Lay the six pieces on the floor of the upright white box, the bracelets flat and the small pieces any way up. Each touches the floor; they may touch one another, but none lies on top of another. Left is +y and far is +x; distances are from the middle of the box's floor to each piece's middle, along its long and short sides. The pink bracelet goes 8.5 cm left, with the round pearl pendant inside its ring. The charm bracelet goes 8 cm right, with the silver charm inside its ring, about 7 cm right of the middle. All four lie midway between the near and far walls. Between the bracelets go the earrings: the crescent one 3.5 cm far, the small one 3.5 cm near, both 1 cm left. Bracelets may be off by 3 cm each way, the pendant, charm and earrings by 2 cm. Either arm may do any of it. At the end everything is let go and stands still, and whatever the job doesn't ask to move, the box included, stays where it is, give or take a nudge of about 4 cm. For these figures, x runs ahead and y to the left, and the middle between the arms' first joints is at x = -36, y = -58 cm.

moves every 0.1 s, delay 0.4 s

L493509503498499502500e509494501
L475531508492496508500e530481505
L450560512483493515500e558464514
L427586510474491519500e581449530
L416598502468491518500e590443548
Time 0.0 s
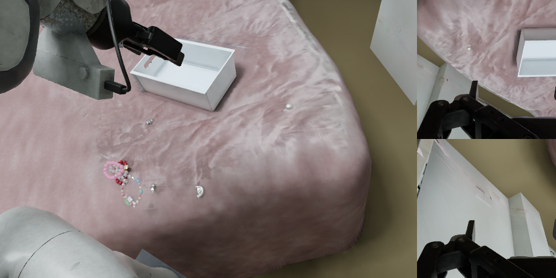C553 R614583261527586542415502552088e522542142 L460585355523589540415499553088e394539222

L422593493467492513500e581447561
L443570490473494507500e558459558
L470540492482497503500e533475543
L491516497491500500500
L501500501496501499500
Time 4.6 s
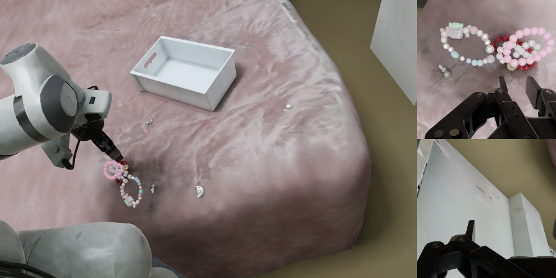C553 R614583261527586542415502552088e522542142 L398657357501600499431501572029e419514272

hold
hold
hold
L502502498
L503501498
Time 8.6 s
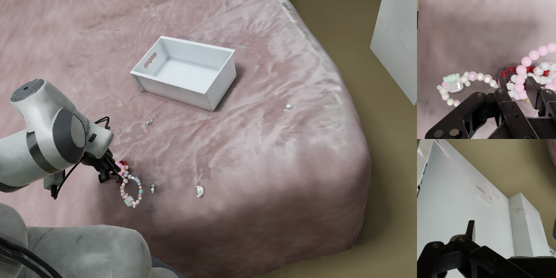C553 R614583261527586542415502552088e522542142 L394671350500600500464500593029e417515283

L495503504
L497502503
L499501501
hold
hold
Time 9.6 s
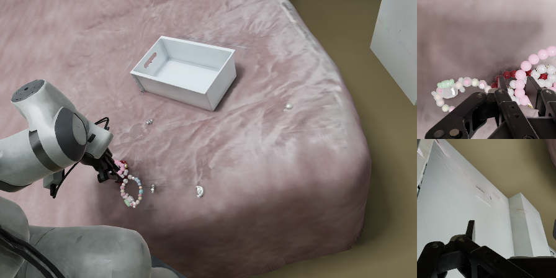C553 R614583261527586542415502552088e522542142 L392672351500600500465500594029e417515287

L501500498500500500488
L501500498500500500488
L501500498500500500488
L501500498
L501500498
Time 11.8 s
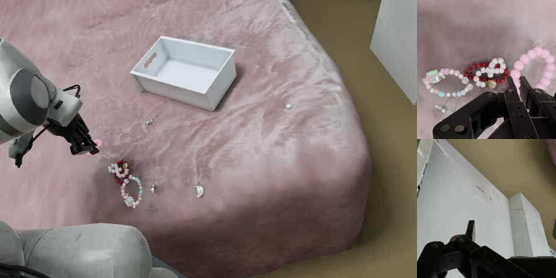C553 R614583261527586542415502552088e522542142 L385651361501600502467498594011e416514271

L497494501
L499496501
L500498501
hold
hold
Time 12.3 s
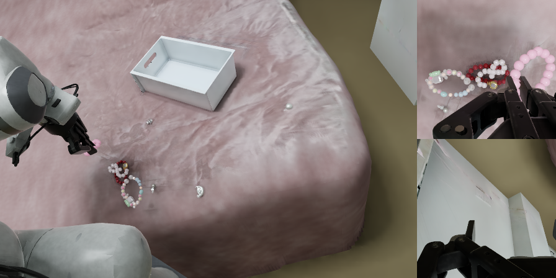C553 R614583261527586542415502552088e522542142 L384650360500600501466499594011e416514271

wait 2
L506497510
L511494520500499500490
L516490530500498500490
L519489536500497499490
L521491540499496498490
L521493541499496498490
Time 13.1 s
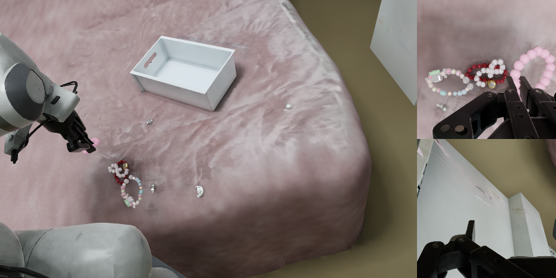C553 R614583261527586542415502552088e522542142 L384649361499600500465499594011e417514270

L521495541499496498490
L521495541499496498490
L521495541499496498490
L520495542499497498490
L520495542499497498490
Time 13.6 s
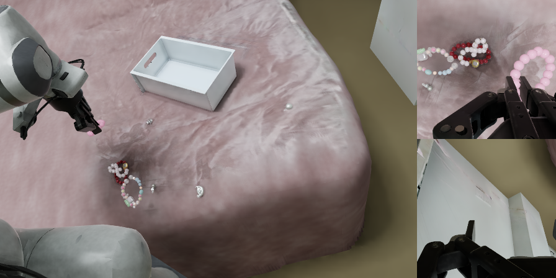C553 R614583261527586542415502552088e522542142 L390643372498600502462498593011e418514274

L520496543498496498490
L521498543498496498490
L521499544499496498490
L522500544499496498490
L522501544499496498490
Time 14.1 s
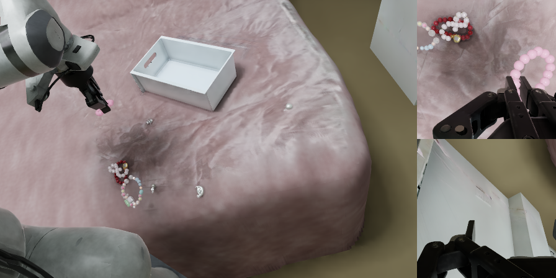C553 R614583261527586542415502552088e522542142 L395639384498600502460498592011e419514281

L522502544499496499490
L522503545499496499490
L522505545499496498490
L522507545499497498490
L521508545499497498490
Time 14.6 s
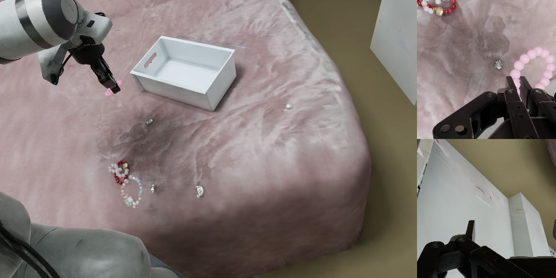C553 R614583261527586542415502552088e522542142 L403635398498600501456498590011e422516292

L521509545499496498490
L522509546499496498490
L522509546499496498490
L523510546499497498490
L523511546499497498490
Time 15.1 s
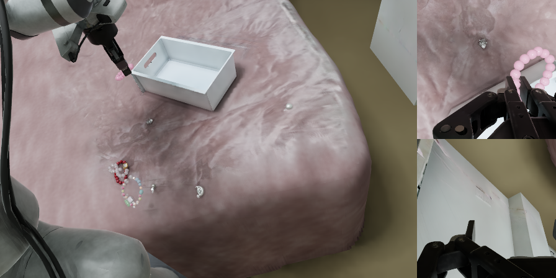C553 R614583261527586542415502552088e522542142 L409634412498600501453498588011e424519302

L523514546499497498490
L522516546499496498490
L521522545499496498490
L521526544499496498490
L519533540499497499490
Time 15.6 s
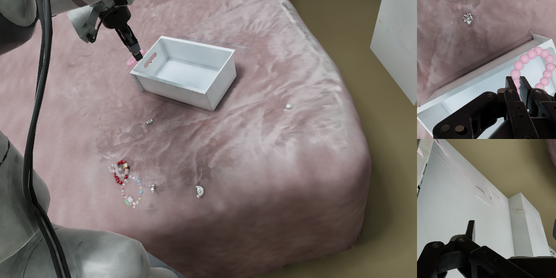C553 R614583261527586542415502552088e522542142 L416634425498600501449498586011e427525313

L517539535
L514545527
L511548521
L508549517
L506550515502499498490
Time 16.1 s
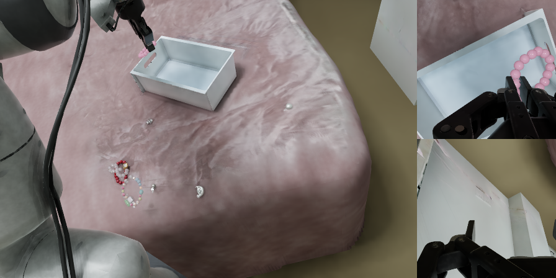C553 R614583261527586542415502552088e522542142 L422638437498600500446499584011e429532323

L505549513503499498490
L504548511503500498490
L504536510503500498490
L505533507503500497490
L506530506503500497490
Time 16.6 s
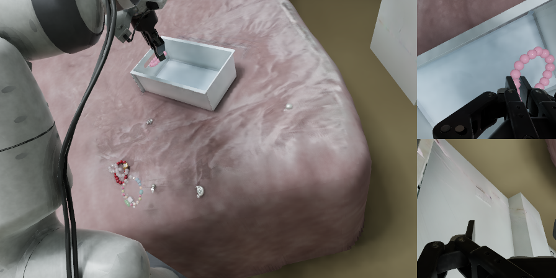C553 R614583261527586542415502552088e522542142 L424652441498600498445501584011e431540332

L506526505502500497490
L506526504502500498490
L506524503502500498490
L506523503503500498490
L506521503503500498490
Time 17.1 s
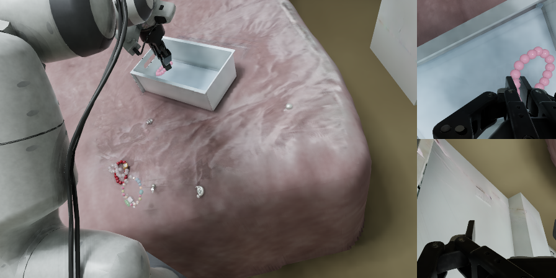C553 R614583261527586542415502552088e522542142 L425664442498600498445500584011e432545336

L505520502503499498490
L505520501502499498490
L504520501502499498490
L504520501502499498490
L504517501503499498490
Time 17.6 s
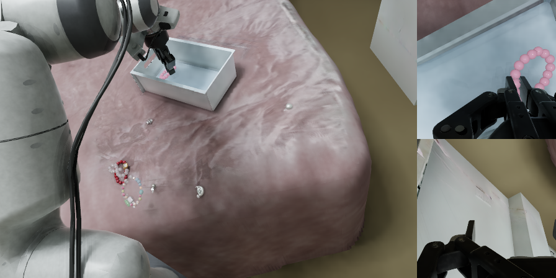C553 R614583261527586542415502552088e522542142 L427669442498600498446500584011e432547337

L503515501503499498490
L503513501502499498490
L503512501502499498490
L502511501502499498490
L502511501502499498490
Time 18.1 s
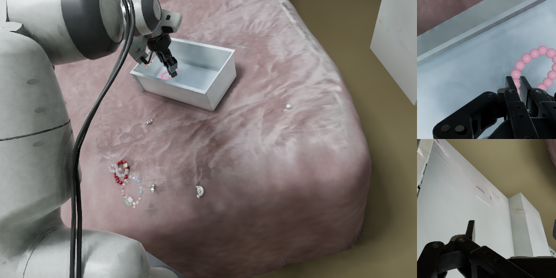C553 R614583261527586542415502552088e522542142 L427672442498600498446500584011e432548338

L502510500
L501508500
L501504500
hold
hold
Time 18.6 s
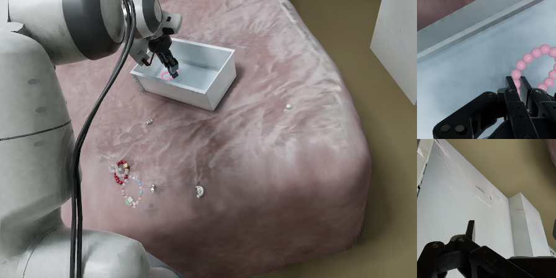C553 R614583261527586542415502552088e522542142 L428673442499600499445500583011e432548339

L500498500
L500498500
L500498500
L500498500
L500498500
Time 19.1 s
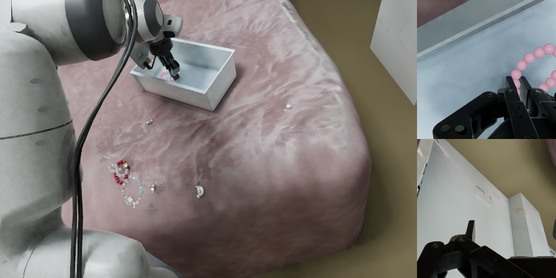C553 R614583261527586542415502552088e522542142 L428675442500600500444500583011e433549339

L500498500
L500498500
L500498500
L500498500
hold
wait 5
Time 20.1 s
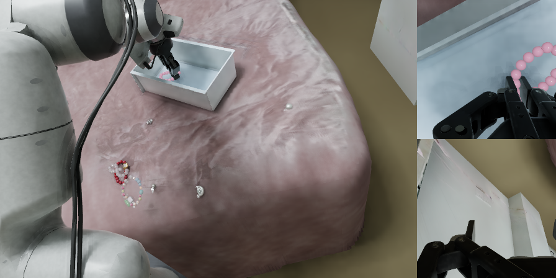C553 R614583261527586542415502552088e522542142 L428675442500600500445500584011e433549339

L499500499500500500514
L499500499500500500514
L500500499500500500514
L500500499500500500506
hold
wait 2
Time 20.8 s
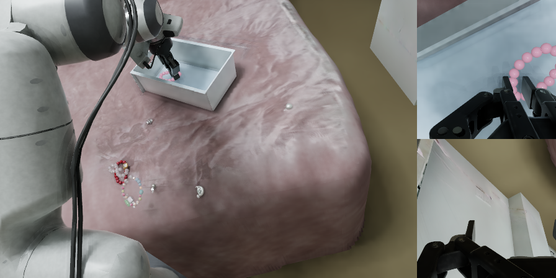C553 R614583261527586542415502552088e522542142 L428675442500600500445499584022e433549339

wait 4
L500492499
L500483499
L500466499500500500508
L500452498499500500508
L499439495499497500506
L498431493498495501500
L495438483498488501500
L492447474498482502500
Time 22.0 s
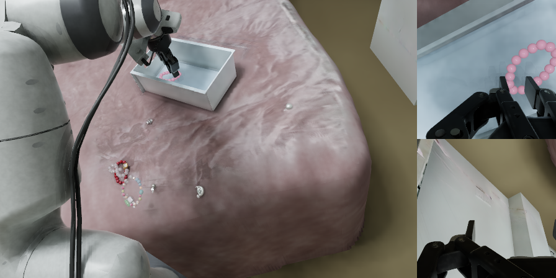C553 R614583261527586542415502552088e522542142 L428672443500600501445499584026e433547338

L490465466498479502500
L489478460498479503500
L489488457498479503500
L488493456499479503500
L488496457500480503500
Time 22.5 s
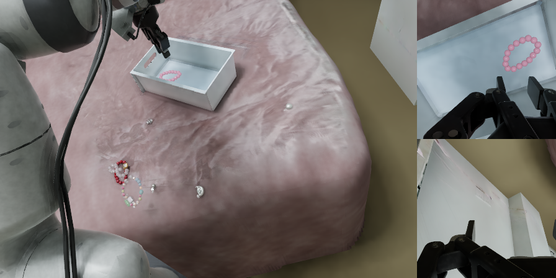C553 R614583261527586542415502552088e522542142 L428647440502600501437500578033e431536328

L487497458501480503500
L487497459501480503500
L488497460501480504500
L488497461501480504500
L489497461502480504500
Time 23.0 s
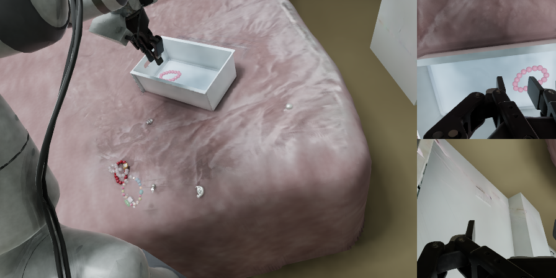C553 R614583261527586542415502552088e522542142 L425643425503600499420503560033e430527317

L489498462502480503500
L488499462502480503500
L488500463502480503500
L488500464502480504500
L489501465502481504500
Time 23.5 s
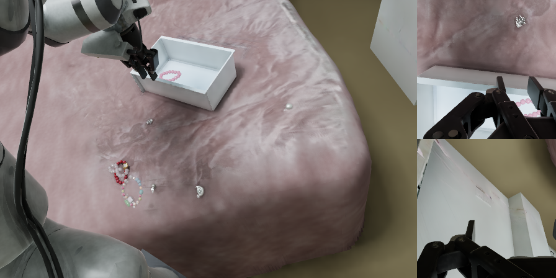C553 R614583261527586542415502552088e522542142 L421644410502600498408503540033e428521306

L489502466502481503500
L489503467503481503500
L488503467503480503500
L487504468503480503500
L487505468503480503500
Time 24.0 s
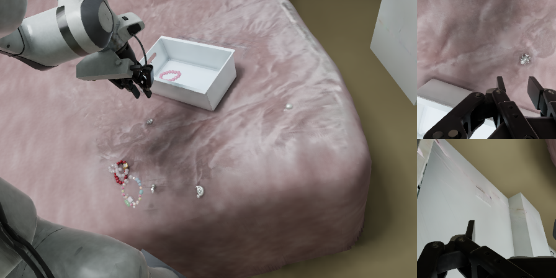C553 R614583261527586542415502552088e522542142 L418646395502600497402502518033e425517296

L486505469503480503500
L485506470503480503500
L485506471503480503500
L485506471503480503500
L485506472503480503500
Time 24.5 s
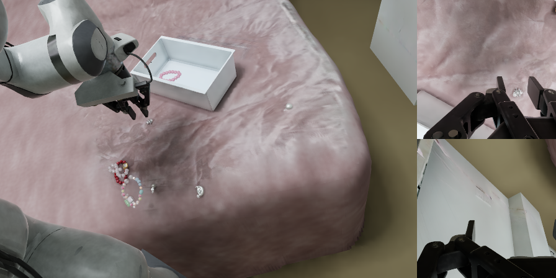C553 R614583261527586542415502552088e522542142 L415650381502600497400502495033e422515287

L486506472503480503500
L486506472503480503500
L486506473503480504500
L486506475503481504500
L487504480503483504500
